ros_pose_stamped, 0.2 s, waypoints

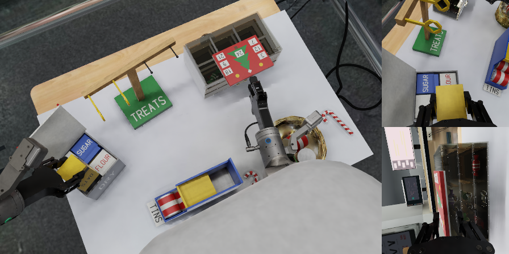R 380 -272 109, 95 -25 -18, -18 4 -98, 28. L 355 206 202, 24 -68 -70, -89 -44 12, 45. Camera 123 31 1012, 24 -12 -96, -44 -90 0
right_pose: {position: {x: 0.3801, y: -0.2724, z: 0.1094}, orientation: {x: -0.469, y: 0.609, z: -0.507, w: 0.389}}
right_gripper: {position: 0.0283}
left_pose: {position: {x: 0.3549, y: 0.2063, z: 0.2017}, orientation: {x: 0.795, y: -0.464, z: 0.299, w: 0.250}}
left_gripper: {position: 0.0448}

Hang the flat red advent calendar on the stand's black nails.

right_pose: {position: {x: 0.3853, y: -0.2762, z: 0.1094}, orientation: {x: -0.472, y: 0.607, z: -0.506, w: 0.391}}
right_gripper: {position: 0.0275}
left_pose: {position: {x: 0.3505, y: 0.2041, z: 0.1980}, orientation: {x: 0.789, y: -0.474, z: 0.310, w: 0.238}}
left_gripper: {position: 0.0000}
